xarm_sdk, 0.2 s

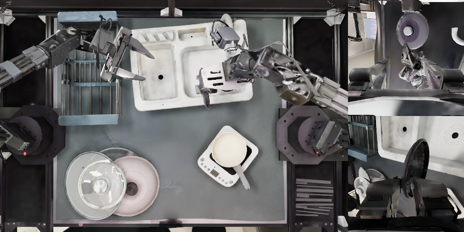R 133 -93 245, -8 44 -89, 17 -88 -45, 12. L 192 66 242, -38 -93 -1, 92 -38 -8, 55. Camera 48 -4 959, 2 -1 -100, 0 -100 1
right.set_servo_cartesian([133.4, -93.1, 244.6, -153.4, -0.1, 11.0])
right.set_gripper_position(185)
left.set_servo_cartesian([192.3, 66.2, 242.3, -95.8, 85.5, 152.0])
left.set_gripper_position(845)

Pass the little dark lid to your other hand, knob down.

right.set_servo_cartesian([122.2, -77.8, 261.5, -140.0, -0.4, -5.0])
right.set_gripper_position(0)
left.set_servo_cartesian([189.7, 64.1, 242.8, -91.9, 85.3, 156.1])
left.set_gripper_position(844)
